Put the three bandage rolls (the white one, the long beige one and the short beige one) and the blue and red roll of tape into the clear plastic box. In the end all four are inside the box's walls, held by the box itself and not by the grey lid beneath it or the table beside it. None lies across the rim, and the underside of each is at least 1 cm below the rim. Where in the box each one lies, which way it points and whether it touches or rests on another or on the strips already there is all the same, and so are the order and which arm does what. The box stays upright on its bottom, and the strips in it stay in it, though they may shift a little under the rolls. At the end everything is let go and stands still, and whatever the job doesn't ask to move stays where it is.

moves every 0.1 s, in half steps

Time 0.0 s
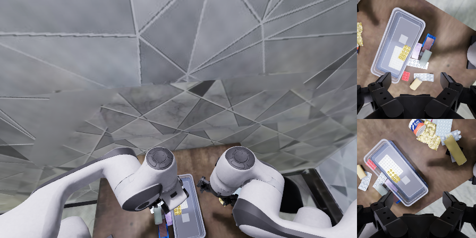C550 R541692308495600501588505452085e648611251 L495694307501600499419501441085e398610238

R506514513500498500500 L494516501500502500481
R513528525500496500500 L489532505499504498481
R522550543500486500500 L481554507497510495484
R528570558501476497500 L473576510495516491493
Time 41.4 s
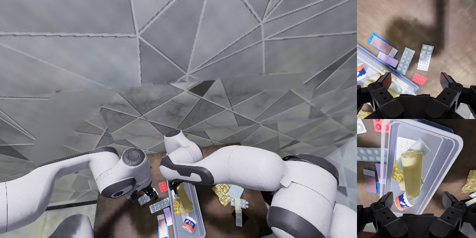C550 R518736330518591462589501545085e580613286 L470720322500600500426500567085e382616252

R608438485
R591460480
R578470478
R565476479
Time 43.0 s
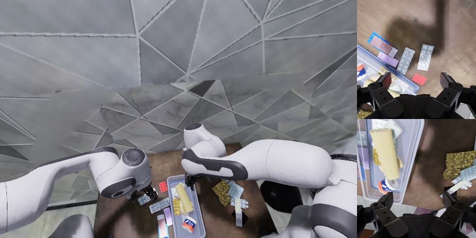C550 R535726330517591461590502544085e598606283 L470720322500600500426500567085e382616252

R525494487501502494500
R520494487
R513494490
R506496494
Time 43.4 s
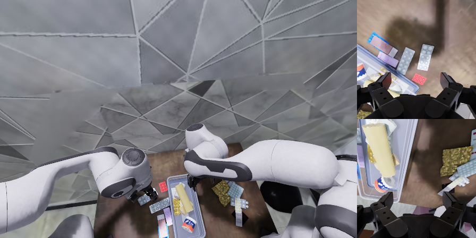C550 R538725329518590462590500543085e601605282 L470720322500600500426500567085e382616252

R500498496
hold
R496502500
R497504502
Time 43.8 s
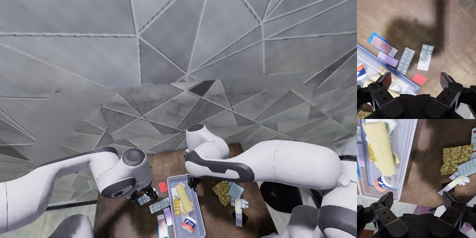C550 R539725328518591462590500543085e602605282 L470720322500600500426500567085e382616252

R498504504
R498504504
R499504506
R498504504
R498504504
R498502504
R498502504
R498502504
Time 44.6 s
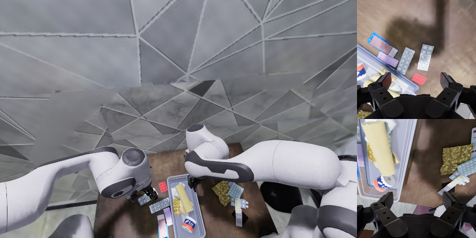C550 R539725328519590462590500543085e601605282 L470720322500600500426500567085e382616252

R498500504
R496500505
R496498505
R497498502
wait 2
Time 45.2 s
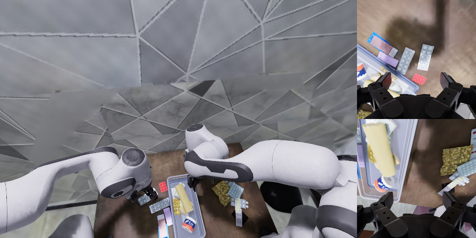C550 R538725329519591462590500543085e601605282 L470720322500600500426500567085e382616252

hold
hold
hold
hold
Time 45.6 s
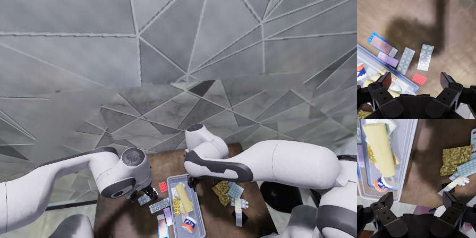C550 R538725329519591462590500543085e601605282 L470720322500600500426500567085e382616252

hold
hold
hold
hold
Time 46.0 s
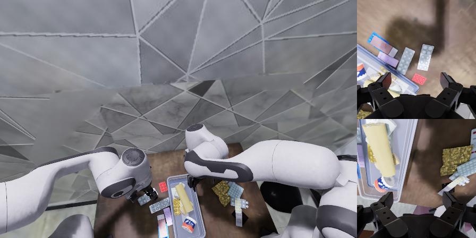C550 R538725329519591462590500543085e601605282 L470720322500600500426500567085e382616252

hold
hold
hold
hold
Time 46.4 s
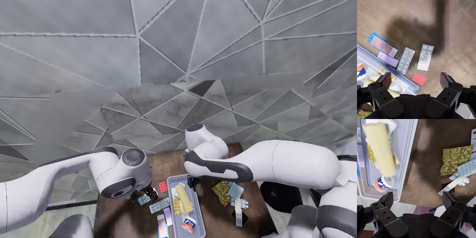C550 R538725329519591462590500543085e601605282 L470720322500600500426500567085e382616252

done
